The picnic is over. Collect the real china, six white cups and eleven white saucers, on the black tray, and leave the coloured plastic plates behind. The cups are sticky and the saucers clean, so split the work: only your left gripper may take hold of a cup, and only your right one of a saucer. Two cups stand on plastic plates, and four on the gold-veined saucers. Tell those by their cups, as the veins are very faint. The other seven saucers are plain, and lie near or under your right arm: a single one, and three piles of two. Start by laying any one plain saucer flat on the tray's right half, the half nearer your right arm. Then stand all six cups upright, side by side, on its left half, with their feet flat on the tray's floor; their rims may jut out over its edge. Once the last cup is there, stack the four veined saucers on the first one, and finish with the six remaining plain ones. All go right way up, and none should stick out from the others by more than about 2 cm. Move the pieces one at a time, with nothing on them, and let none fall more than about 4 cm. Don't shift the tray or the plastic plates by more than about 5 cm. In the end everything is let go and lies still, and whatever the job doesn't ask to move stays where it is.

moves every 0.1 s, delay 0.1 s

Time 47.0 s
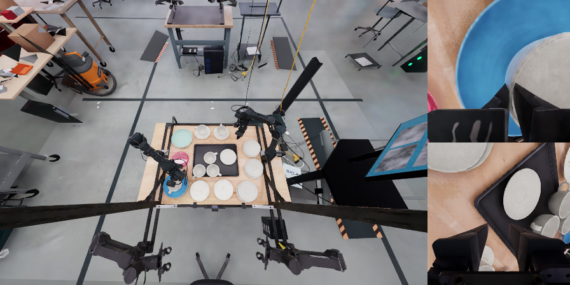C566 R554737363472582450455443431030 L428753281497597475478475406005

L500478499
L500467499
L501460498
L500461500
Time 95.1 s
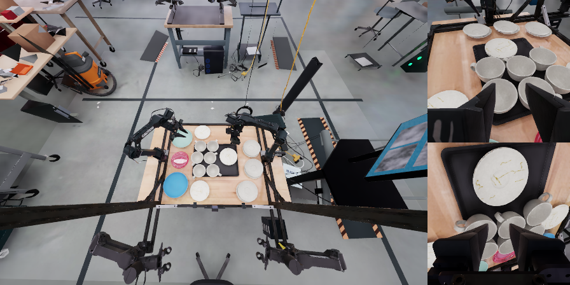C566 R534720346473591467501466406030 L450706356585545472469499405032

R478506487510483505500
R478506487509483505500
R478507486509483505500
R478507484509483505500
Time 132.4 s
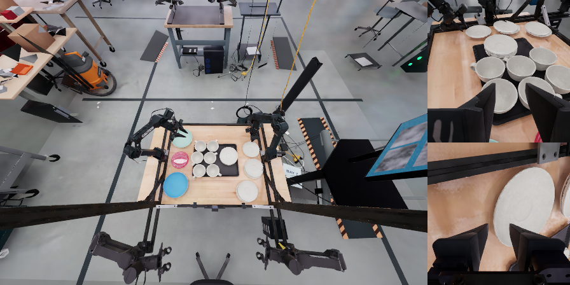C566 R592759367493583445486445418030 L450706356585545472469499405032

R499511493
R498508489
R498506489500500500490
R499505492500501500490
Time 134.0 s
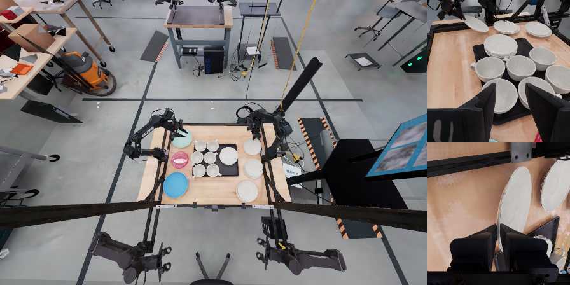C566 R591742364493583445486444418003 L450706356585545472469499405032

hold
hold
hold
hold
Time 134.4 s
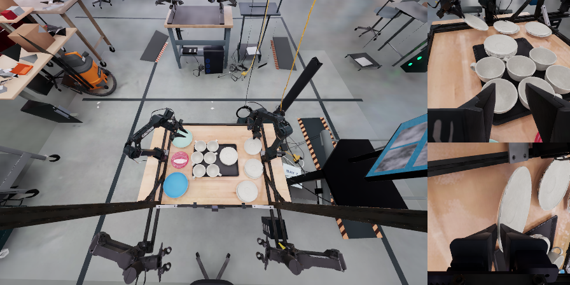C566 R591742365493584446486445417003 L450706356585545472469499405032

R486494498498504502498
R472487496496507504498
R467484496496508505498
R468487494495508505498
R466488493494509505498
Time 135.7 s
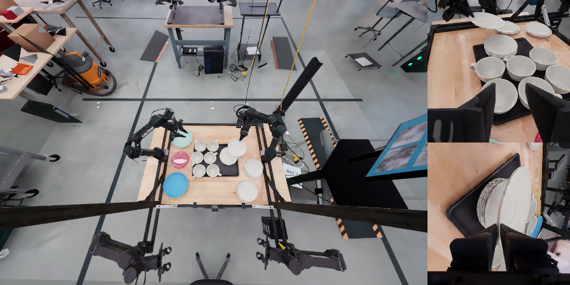C566 R554729353463563431472422444003 L450706356585545472469499405032

R488496494495503501498
R488497493495502502498
R488497493495502502498
R490498494495502501498
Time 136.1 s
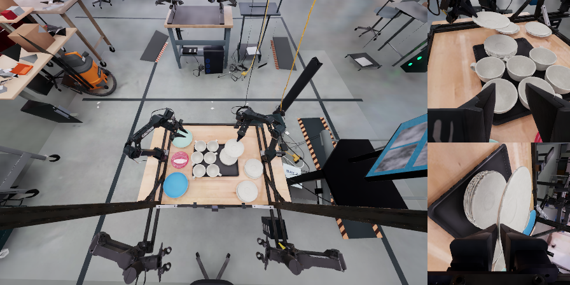C566 R550728350460557428471418450003 L450706356585545472469499405032

R492498496497502501498
R493498496497501500498
R495498496
R495499498498501501498
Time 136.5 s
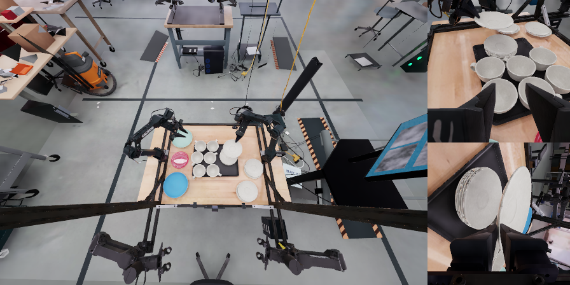C566 R547727349459554427471416454003 L450706356585545472469499405032

R495499498
R495499497498501501498
R496499498
R498499499
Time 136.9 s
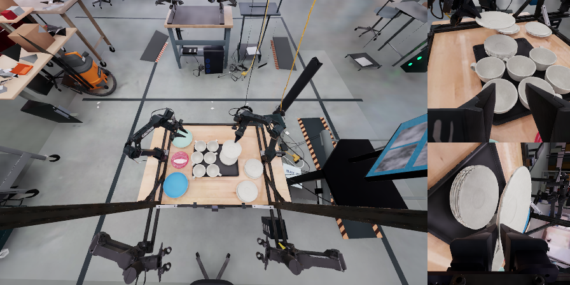C566 R545727348457552426471415457003 L450706356585545472469499405032

hold
hold
hold
R498510497
R498521496
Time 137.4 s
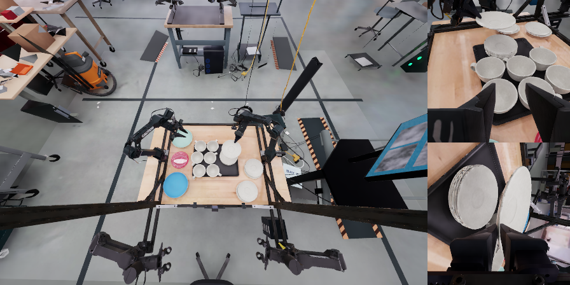C566 R545727347457552426471415457003 L450706356585545472469499405032

R497526495
R497526495501500499498
R498525495
R498525494
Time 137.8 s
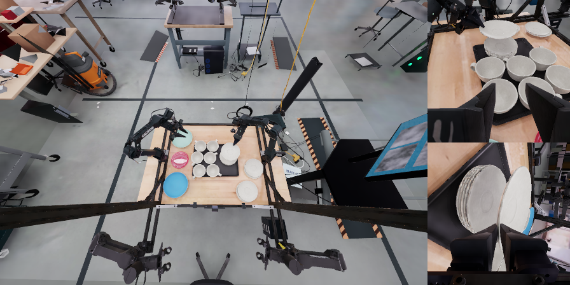C566 R544738345458553427470415456003 L450706356585545472469499405032

R498526495
R497526495
R497520496
R498515496
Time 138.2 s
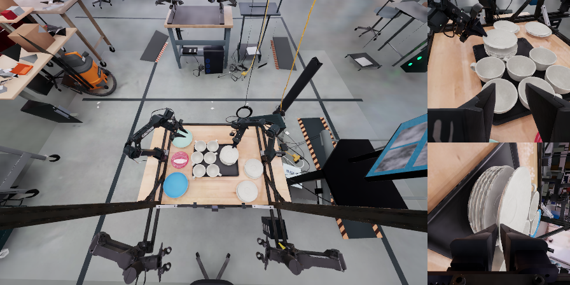C566 R543748343458553427470416456003 L450706356585545472469499405032

R499509498
R500507499
R499502499508500496514
R499499498514500491507
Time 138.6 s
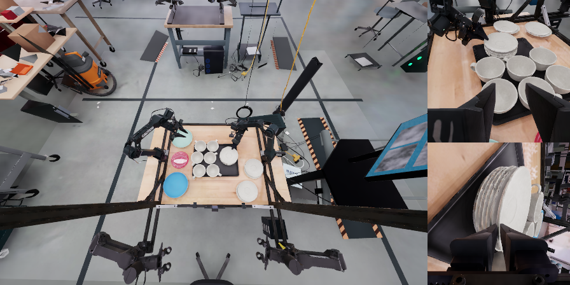C566 R543750342458555428469417454005 L450706356585545472469499405032

R499497498517500489510
R500497498517500490500
R501496501518500490508
R502495503518500489505
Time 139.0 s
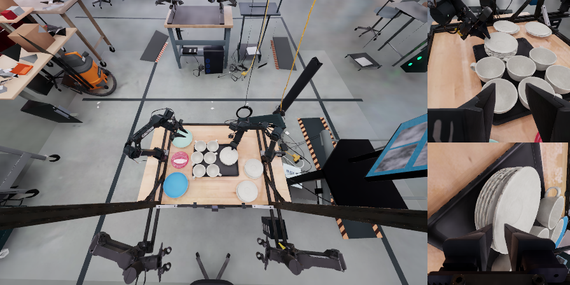C566 R543750342469577444458436435017 L450706356585545472469499405032

R503491507511500494509
R505489509503500498507
R505479509500500500508
R504471508500500500505
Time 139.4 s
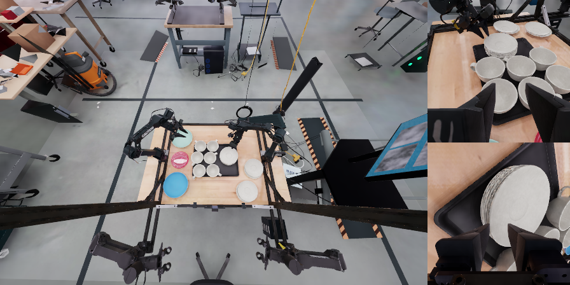C566 R544745346473583452455445430027 L450706356585545472469499405032

R503480504
R502494501
hold
hold
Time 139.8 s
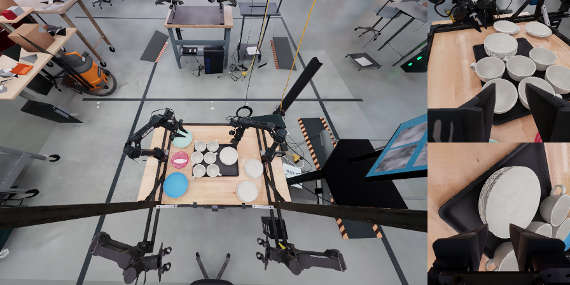C566 R545739347473583452454445430030 L450706356585545472469499405032

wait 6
R504501499500499500500
R514505496500496500500
R527510491500491499500
R539514485499487499500
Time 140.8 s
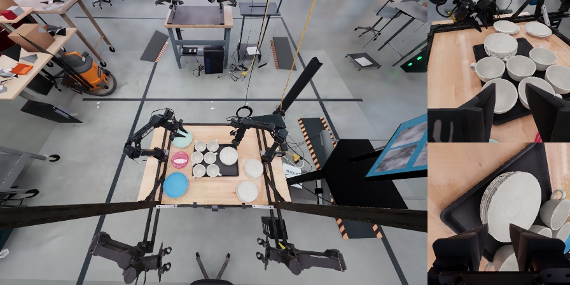C566 R550741345476583451459445427030 L450706356585545472469499405032

R548515480498484499500
R553515476497483500500
R554515474496482501500
R553514471495482501500
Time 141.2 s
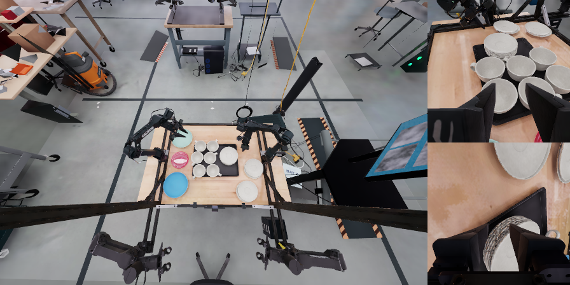C566 R571747336488581443476442422030 L450706356585545472469499405032

R548511471494483502500
R541508473494485502500
R531506479495489502500
R519503487497494502500
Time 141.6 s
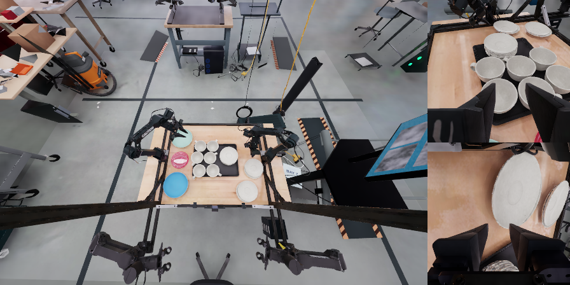C566 R588750325499576435495435424030 L450706356585545472469499405032

R507501495
hold
hold
hold
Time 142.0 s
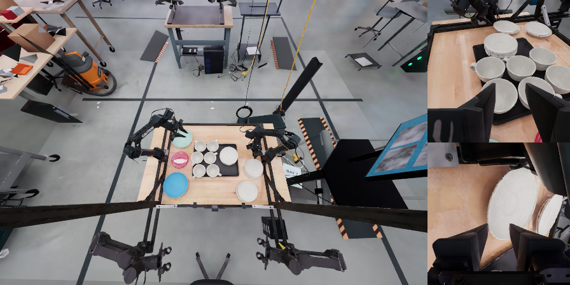C566 R589750324499576434497435424030 L450706356585545472469499405032

hold
R500508500
R500516500
R501518499
R500515500
R500510498
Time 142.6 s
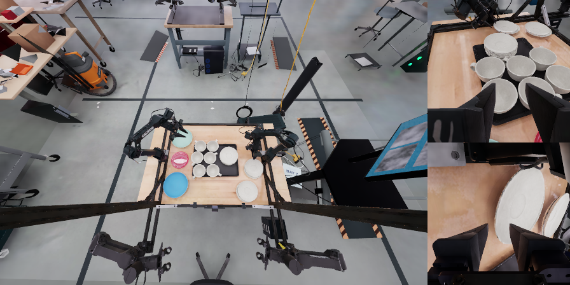C566 R589757324499576435497435424030 L450706356585545472469499405032

R500508498
R500505494
R500504491
R500503491499500499491
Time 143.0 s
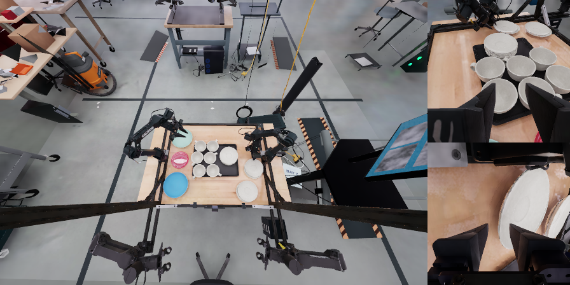C566 R589759322499576435497435424030 L450706356585545472469499405032

R500503493500500500491
R500503498500500500483
R500503502500500500487
R500502502500500500484
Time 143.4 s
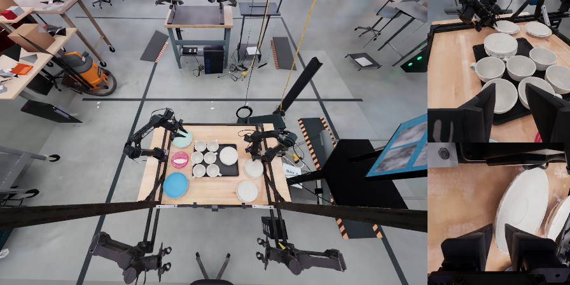C566 R589760321500575434496434425010 L450706356585545472469499405032

R501501501500499500491
R500494500500500500493
R500487500500500500493
R500474500500500500493
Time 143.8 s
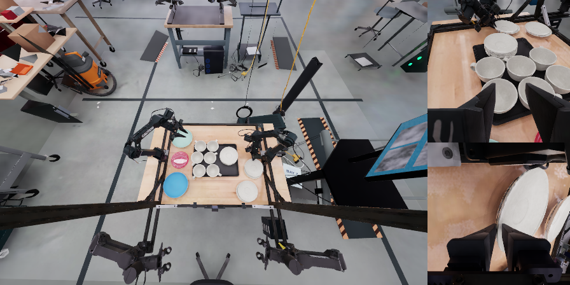C566 R589758321500575434497434425006 L450706356585545472469499405032

R500466500500500500495
R499462500
R499462500
R500477499
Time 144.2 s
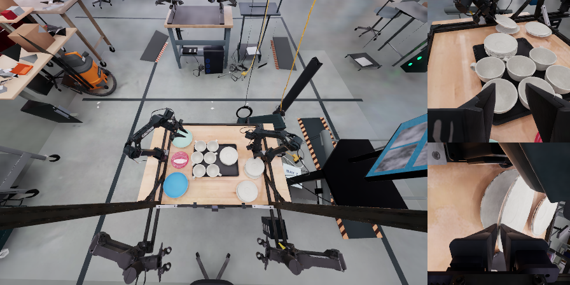C566 R589744321500576435497435424004 L450706356585545472469499405032

R500492499
hold
hold
hold
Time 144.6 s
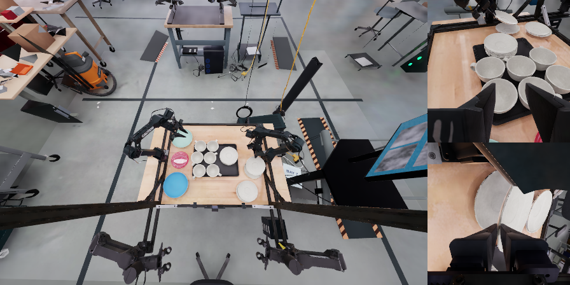C566 R589742321500576435497435424004 L450706356585545472469499405032

hold
R495499502499502500497
R482495510497506500497
R464491521493512502497
R449490532490518503497
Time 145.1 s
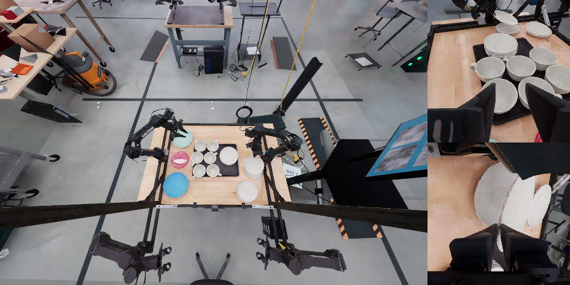C566 R582740325494572431491431428004 L450706356585545472469499405032

R441493541489521504497
R440497548488522504497
R445502549487521504497
R453505547488519504497
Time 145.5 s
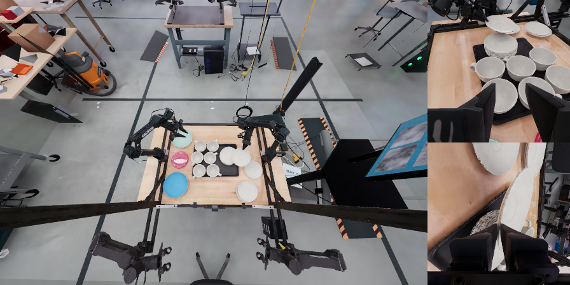C566 R559739342469559426476420446004 L450706356585545472469499405032

R464507539491515503497
R478505525494509502497
R491503510497504501497
R498501502
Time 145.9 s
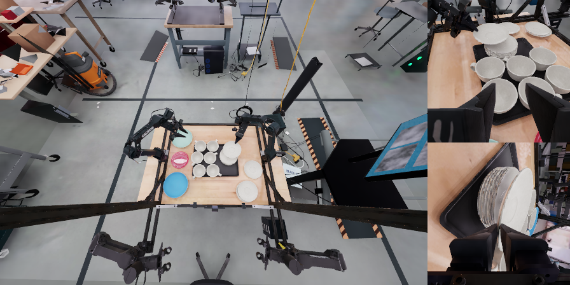C566 R549742353457552426471414457004 L450706356585545472469499405032

hold
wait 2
R494503492502500501497
R489507483504499503497
R487509477504499503497
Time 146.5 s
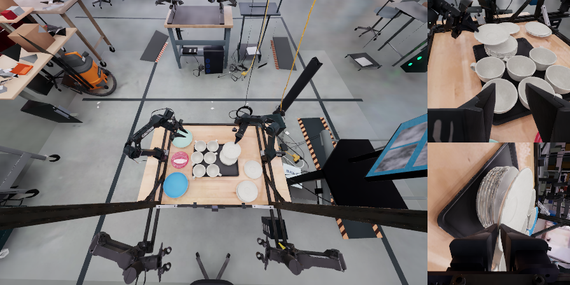C566 R547743350457553427472415455004 L450706356585545472469499405032

R487509477504500503497
R492509485502500502497
R497511493
R500509499
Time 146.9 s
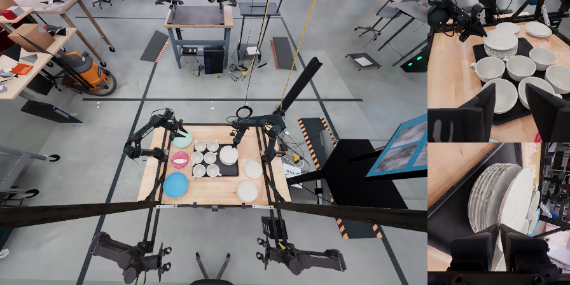C566 R543747344455554429475416452004 L450706356585545472469499405032

R500507500
R499502499507500496514
R499499498514500492507
R499497498517501490509
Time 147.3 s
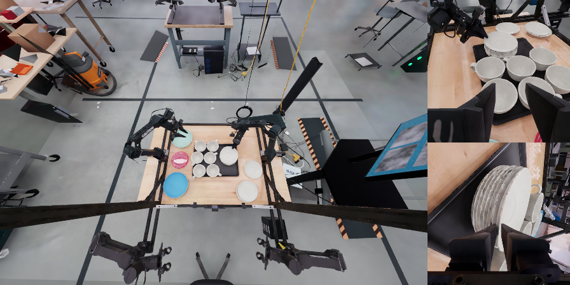C566 R543748343458562434471422445013 L450706356585545472469499405032

R501499499518500489500
R501496501517500489508
R502495504517500490505
R504491507510500494509
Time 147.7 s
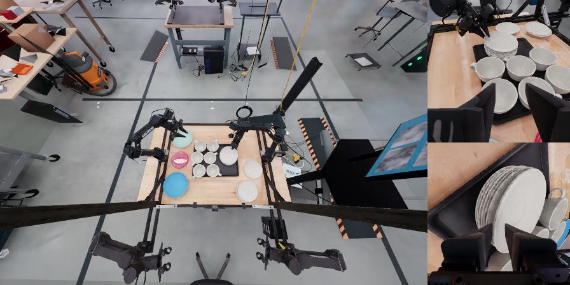C566 R543747344468581451461442428019 L450706356585545472469499405032

R506488510504500498507
R506479509501501500508
R505472507500500500505
R502480504
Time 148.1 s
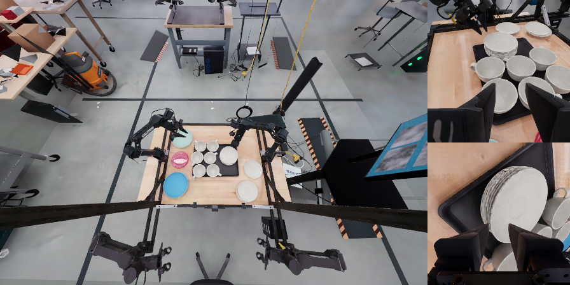C566 R545739347470583454460445427030 L450706356585545472469499405032

R500493503
hold
hold
hold
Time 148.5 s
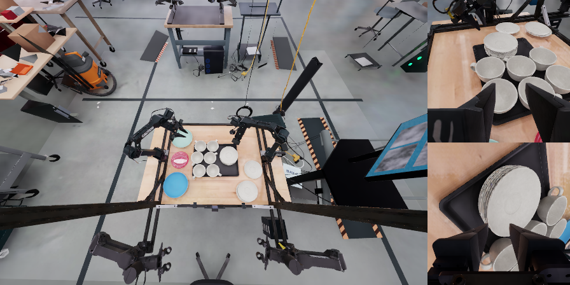C566 R545737348470583453460445427030 L450706356585545472469499405032

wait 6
R504503497501498500500
R515510488501493499500
R529519477500486497500
R542525468499480497500
R552528464498476497500
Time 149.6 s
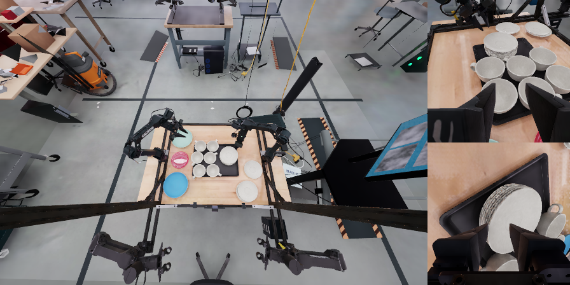C566 R555743340480584450472446421030 L450706356585545472469499405032

R557528461497474498500
R558525462496474498500
R554520466495477498500
R544514474496482499500
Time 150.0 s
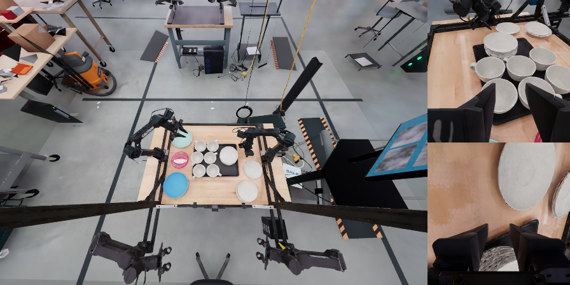C566 R578753325502581442500442419030 L450706356585545472469499405032

R528508483497489499500
R512503493499495500500
R502501499
hold
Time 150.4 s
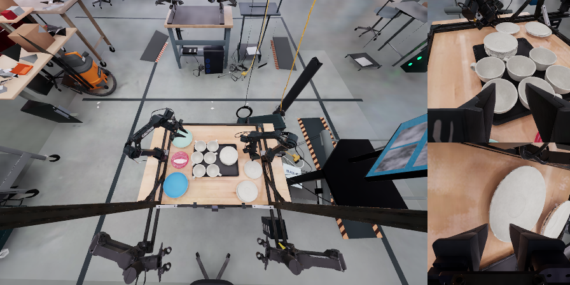C566 R585755321508580440507440420030 L450706356585545472469499405032

hold
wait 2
R500507500
R501513499
R502515498
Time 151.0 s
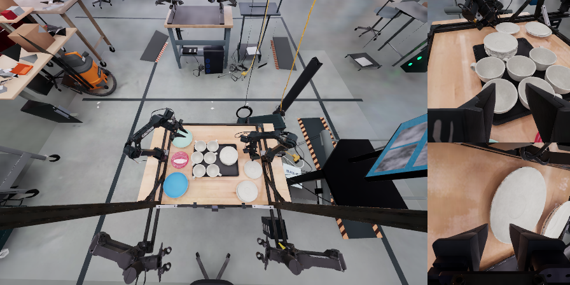C566 R585757321508580440507440421030 L450706356585545472469499405032

R501514498
R501511493
R502508488
R502506488500500499490
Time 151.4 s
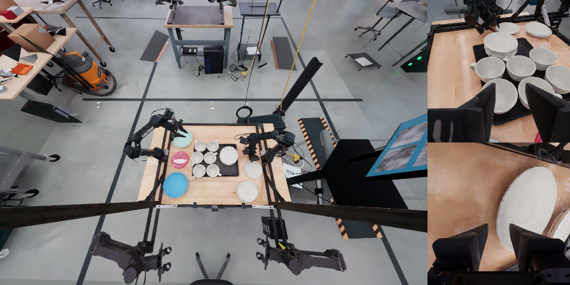C566 R585762318508580440508440420030 L450706356585545472469499405032

R501505491500500500490
R501504497500500500483
R500503502500501500488
R499502503500500500485
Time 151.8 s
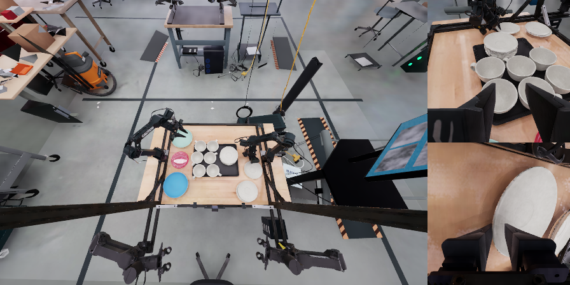C566 R586764317508580440507440420011 L450706356585545472469499405032

R499502502500500500490
R500495502500500500491
R500487501500500500491
R499472501
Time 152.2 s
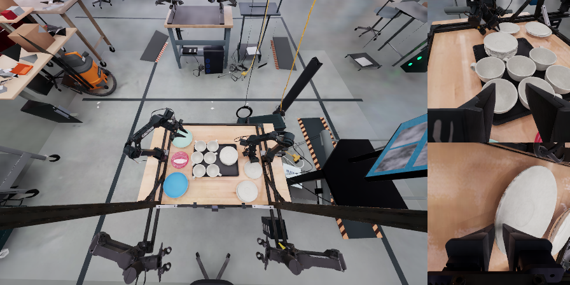C566 R585762317507580440506439421009 L450706356585545472469499405032

R501462500500499500492
R500457500500500500494
R500458500
R500458500
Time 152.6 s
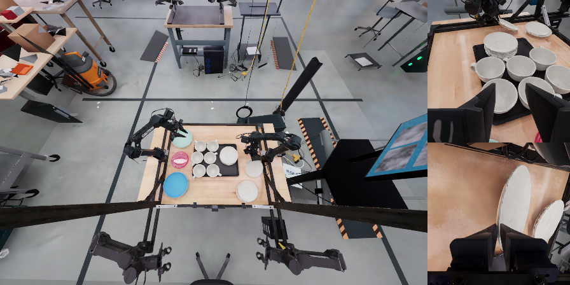C566 R585746318508580440507440420003 L450706356585545472469499405032

R500458499
R500474499
R500491500
hold
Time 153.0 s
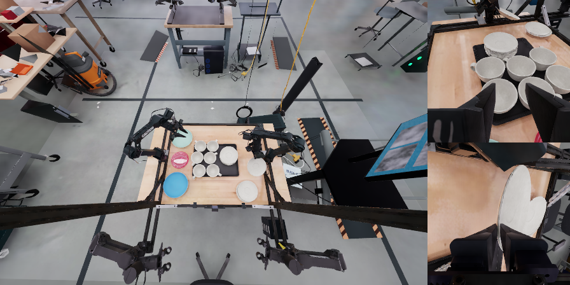C566 R585735318508580440507440421003 L450706356585545472469499405032

hold
hold
R490500502498505501498
R465500512493520503498
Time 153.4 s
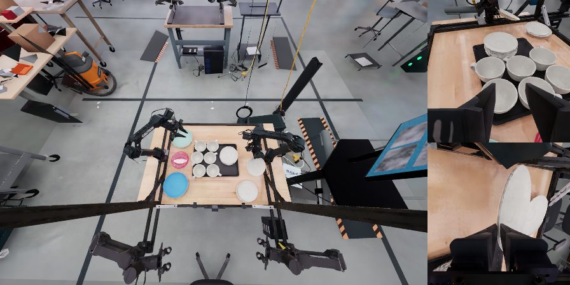C566 R584735318507579439506439421003 L450706356585545472469499405032

R436501530487537505498
R421501549481547507498
R425501562478547508498
R441500562479539508498
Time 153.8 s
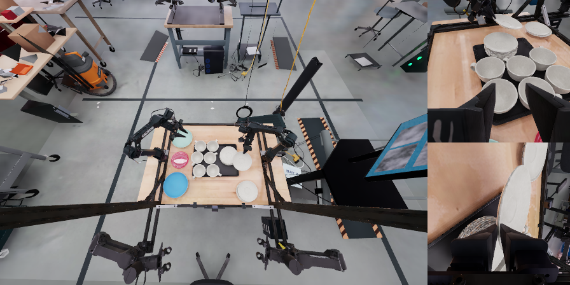C566 R556737335462563432470422445003 L450706356585545472469499405032

R466500544485524505498
R486499520494510503498
R497500504
hold
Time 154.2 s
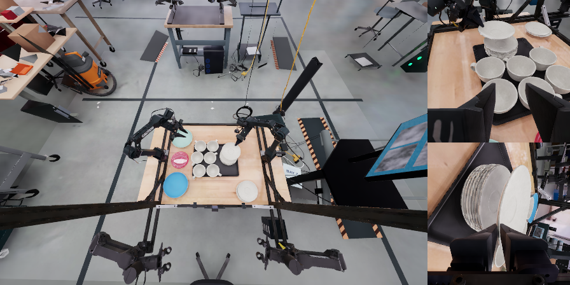C566 R548737346445552435463415463003 L450706356585545472469499405032

hold
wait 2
R497506497
R494513494501500500498
R493517492
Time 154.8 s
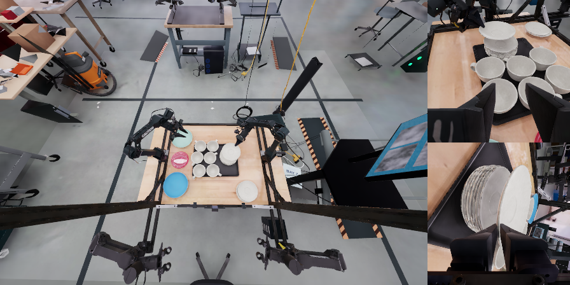C566 R547739344445552435463415463003 L450706356585545472469499405032

R493518493501500499498
R494516495
R497514496
R499509499
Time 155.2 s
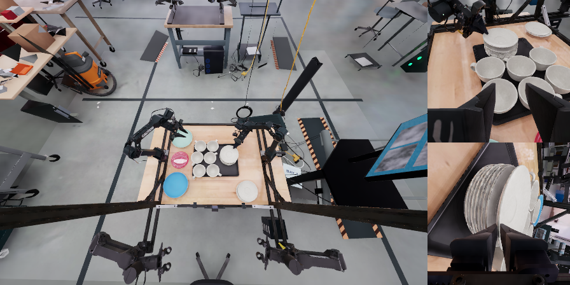C566 R544746342445553436463416462003 L450706356585545472469499405032

R499507500
R499502499506500494514
R499499498512500489507
R498497499515501487510
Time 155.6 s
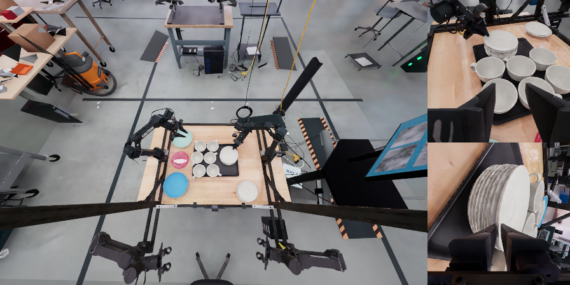C566 R544747341450562440457421456012 L450706356585545472469499405032

R499499499515501487500
R501496501515500487508
R503495503515500487505
R504491507510500492509
